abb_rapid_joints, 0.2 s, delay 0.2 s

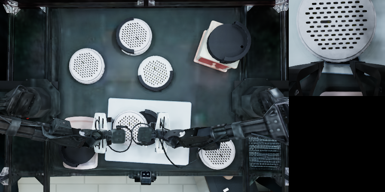R joints 19 14 25 -28 25 46, -108 -19 42, 4 49 -87, -100 7 0, 4. L joints -23 2 41 19 30 -39, -109 144 34, 2 -35 -94, -100 1 -2, 50. Camera 2 -5 867, 3 1 -100, 0 -100 -1
T_ROB_R: MoveAbsJ [18.9,13.9,24.7,-28.5,25.3,46.4], vmax, fine, tool0;
T_ROB_R: g_MoveTo 4.3;
T_ROB_L: MoveAbsJ [-23.4,1.6,40.8,19.4,30.1,-39.0], vmax, fine, tool0;
T_ROB_L: g_MoveTo 50.5;

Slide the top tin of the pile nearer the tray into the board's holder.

T_ROB_R: MoveAbsJ [18.2,14.4,26.5,-33.4,22.0,51.3], vmax, fine, tool0;
T_ROB_R: g_MoveTo 3.8;
T_ROB_L: MoveAbsJ [-21.8,2.7,40.0,21.6,26.2,-39.9], vmax, fine, tool0;
T_ROB_L: g_MoveTo 49.9;
